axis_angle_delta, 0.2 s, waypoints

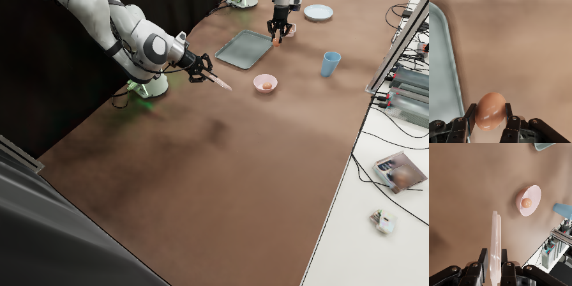R 367 -489 205, 57 42 -71, 25 73 63, 20. L 444 24 114, 8 -21 -98, 99 -12 10, 41. Camera 853 -1124 863, -36 44 -82, 83 55 -8

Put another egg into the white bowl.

right position: 0.0 0.0 0.0; rotation: 0.51 0.78 0.37 0.2; gripper: 0.0
left position: 1.7 -4.5 0.0; rotation: 0.24 -0.80 -0.55 10.0; gripper: 0.1
